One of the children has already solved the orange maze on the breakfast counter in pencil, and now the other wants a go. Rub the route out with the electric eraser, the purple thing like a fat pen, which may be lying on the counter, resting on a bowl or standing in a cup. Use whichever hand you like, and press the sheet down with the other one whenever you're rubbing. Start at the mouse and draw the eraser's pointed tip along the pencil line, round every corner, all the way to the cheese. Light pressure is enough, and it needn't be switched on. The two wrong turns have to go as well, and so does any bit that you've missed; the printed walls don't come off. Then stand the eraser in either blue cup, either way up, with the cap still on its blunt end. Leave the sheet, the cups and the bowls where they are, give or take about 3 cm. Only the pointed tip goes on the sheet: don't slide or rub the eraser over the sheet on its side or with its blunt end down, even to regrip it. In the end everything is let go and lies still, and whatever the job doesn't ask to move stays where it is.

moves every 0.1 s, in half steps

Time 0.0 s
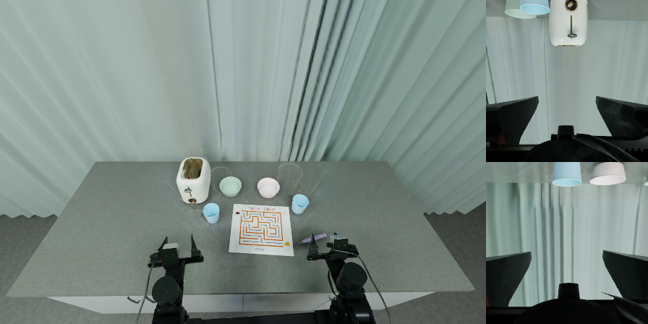C546 R574684334496519598400500496083 L444673328491505599400500491084

R506512505488508508500
R511524512477514517500
R521534521461526530493
R526542528452536540493
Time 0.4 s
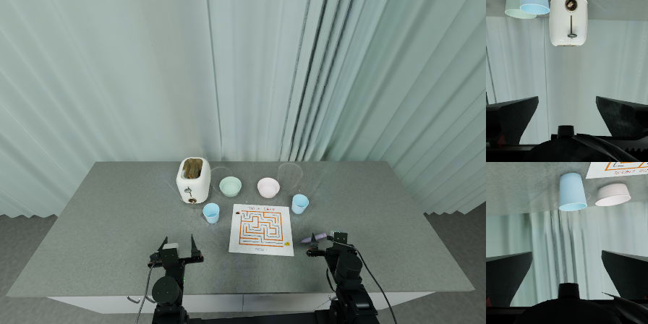C546 R577691336503540591401489508079 L444673328491505599400500491084

R531550532444542547491
R531558532440544548494
R531562529436546550491
R527566526434544552494
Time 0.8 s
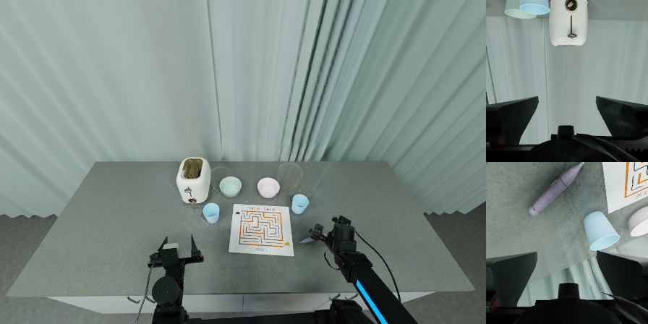C546 R583702343508576565415471544068 L444673328491505599400500491084

R526566525434544552492
R523566522433544550494
R523566520433544550492
R523566517430544551494
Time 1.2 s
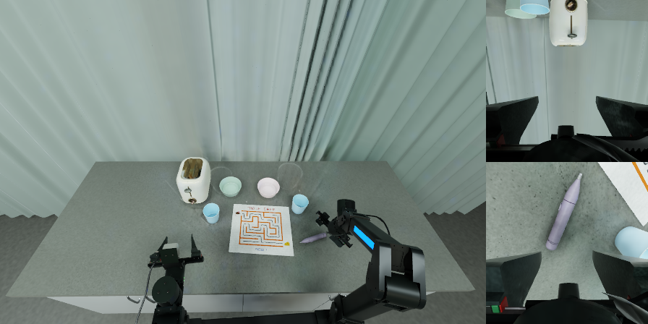C546 R588712349496595532438472573059 L444673328491505599400500491084

R518564513429544549492
R515562510429542549494
R510548501442534540495
R505534494455526530500
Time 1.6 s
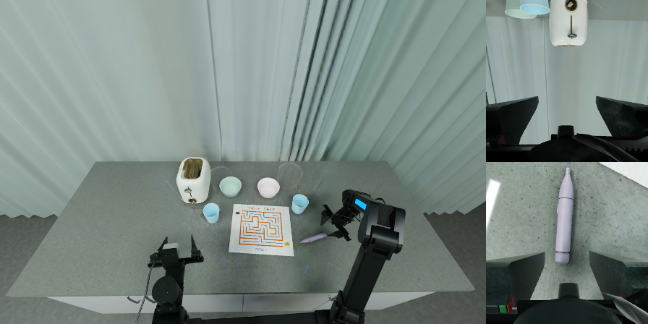C546 R593724355470595496467494594050 L444673328491505599400500491084

R496516489472514518500
R493508486485506508500
R493502486492502503500
R495502490493500502500
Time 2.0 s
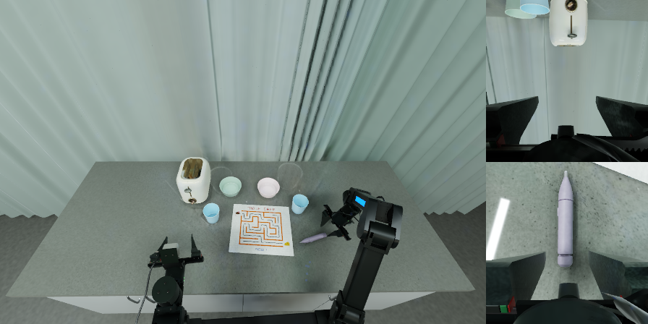C546 R593725355465593491471498596049 L444673328491505599400500491084

R496502489493500502500
R496502489493500502500
R497504492495500503500
R497502495
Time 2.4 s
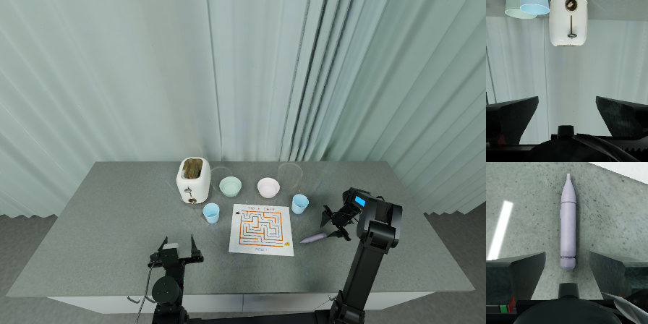C546 R593725354464593489471500596049 L444673328491505599400500491084

hold
hold
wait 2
R496516499
R489530498
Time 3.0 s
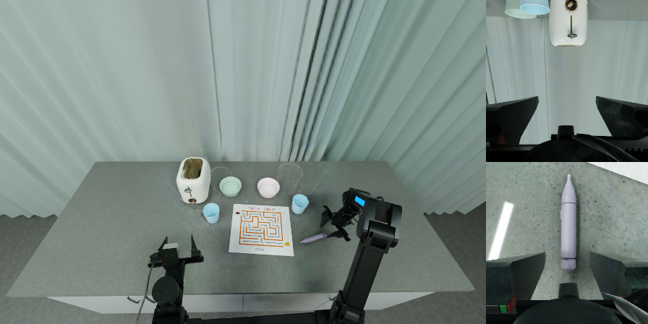C546 R592727354464592488471501596049 L444673328491505599400500491084

R481544497
R480546499
R482544500
R484540500
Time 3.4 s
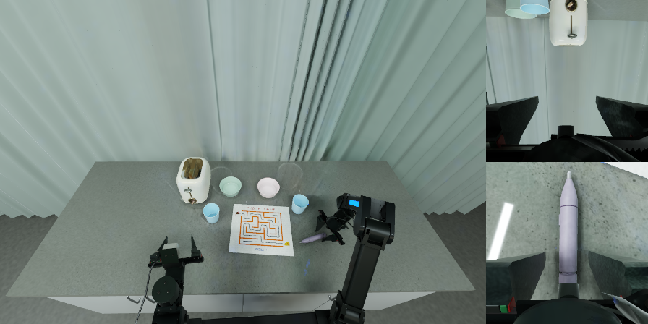C546 R589735353463592488471501596049 L444673328491505599400500491084

R490524499501502498460
R494510500501502498460
R499504502501502498466
R500502500498500499481
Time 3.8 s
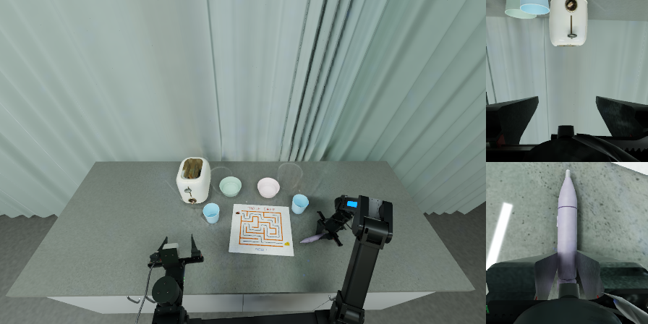C546 R588737353464592488471501596020 L444673328491505599400500491084

R500502500498500499481
R498502499500500500481
R497500500
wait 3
R497478500501498498490 L515508510493510505490
R495454503504498498490 L531514522487520510490
R465434512519484493490 L557522536481536513476
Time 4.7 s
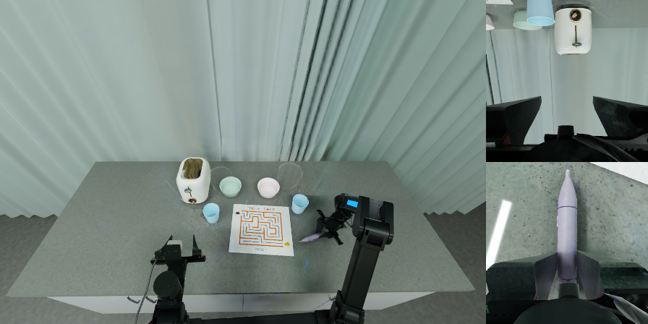C546 R587732353466593490469498595020 L447677331498514599400497498071

R439432522532472488490 L574528546478548516480
R405446537548456484490 L584540546480556517471
R393462548561448478490 L587544543481558516480
R388466554568446477490 L585552539485558511475
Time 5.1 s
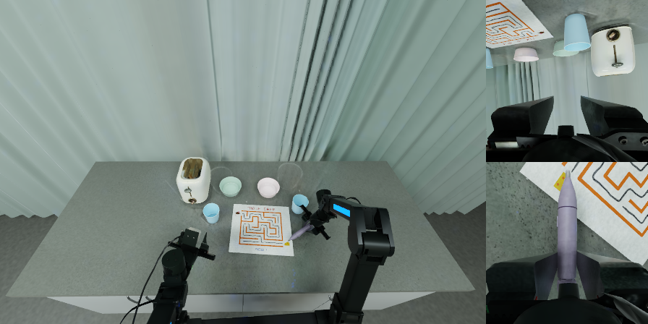C546 R567723358475596510442477578020 L462688339528534590406492532035

R388464562571446476490 L583558535488556508484
R390460566572446478490 L579568528490554505484
R387458567573444476490 L574572524495552503490
R386456565573444476490 L569584515494548500493
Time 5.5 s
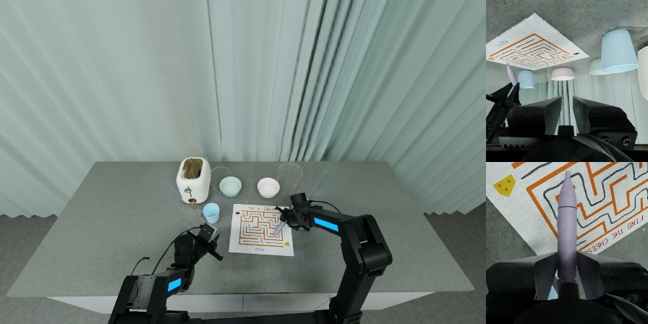C546 R547719365479590538418463543020 L474703344551545574419495559016

R384452567575444477490 L566592506496546499500
R383448565575444477490 L560598491495542496500
R381450564576444476490 L555602479497540495500
R380450563576444476490 L541586477500530494500
